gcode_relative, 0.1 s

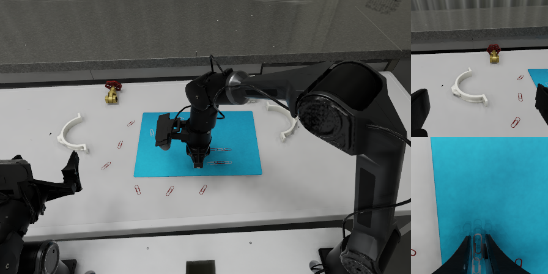R 265 1 27, 1 4 -100, 100 -2 1, 8. L 181 295 150, 98 4 -19, 3 -100 -4, 100. Camera -148 -5 596, 64 -2 -76, -4 -100 0

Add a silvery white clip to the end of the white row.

T1 G91 G1 X-0.3 Y-0.2 Z0.5 A0.0 B0.0 C0.0 S0.0
